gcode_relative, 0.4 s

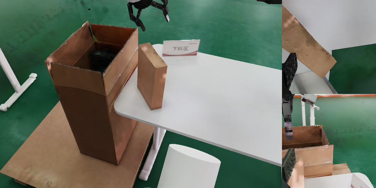R 388 -47 493, 21 97 -11, 98 -20 5, 97. L 307 238 343, 3 -50 -87, 11 -86 50, 97. Camera -421 16 756, 65 26 -71, 37 -93 0

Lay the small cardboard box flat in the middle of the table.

T2 G91 G1 X-4.9 Y16.5 Z-19.0 A10.1 B8.6 C11.0 S97.2
